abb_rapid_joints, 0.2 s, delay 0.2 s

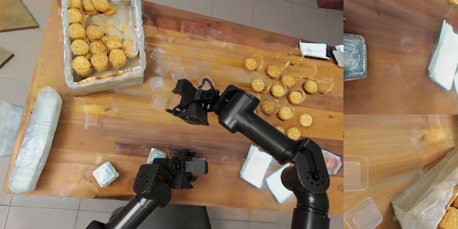R joints 94 -139 -78 -68 -73 33 27, 639 -199 104, 40 48 -78, 77 -64 0, 78. L joints -45 5 -68 -84 6 35 -62, 353 -213 39, -29 -67 -68, -92 40 0, 81. Camera 481 37 948, 12 -25 -96, -37 -91 19
T_ROB_R: MoveAbsJ [94.0,-138.9,-78.4,-68.0,-72.5,32.7,27.2], vmax, fine, tool0;
T_ROB_R: g_MoveTo 77.6;
T_ROB_L: MoveAbsJ [-45.0,4.8,-67.7,-84.0,6.3,35.4,-62.3], vmax, fine, tool0;
T_ROB_L: g_MoveTo 81.4;

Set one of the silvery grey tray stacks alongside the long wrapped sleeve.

T_ROB_R: g_MoveTo 78.7;
T_ROB_L: MoveAbsJ [-46.4,2.8,-71.8,-79.2,9.7,32.5,-58.5], vmax, fine, tool0;
T_ROB_L: g_MoveTo 74.8;
